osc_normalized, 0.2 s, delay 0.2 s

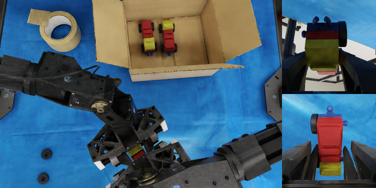R -181 -7 182, 8 3 -100, -57 82 -2, 49. L -158 6 170, -46 -27 -85, 52 -85 -1, 31. Camera -135 11 681, 21 -2 -98, 1 -100 2

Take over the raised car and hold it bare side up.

[0.002, -0.003, -0.035, -0.002, -0.009, -0.003, -0.77, 0.002, 0.004, -0.006, 0.010, 0.005, 0.005, 0.46]
